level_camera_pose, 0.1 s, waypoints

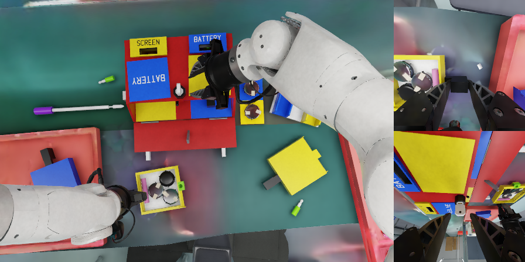R -49 684 174, -66 75 -6, 8 0 -100, 41. L -233 829 -98, -1 100 0, -98 -1 -18, 32. Camera 868, -5 99 9, 100 5 0
R488671293434575494508500400041 L442707225499600500402499482032

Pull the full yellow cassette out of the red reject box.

R488671294434575493510500400042 L442710226500600501402500481017
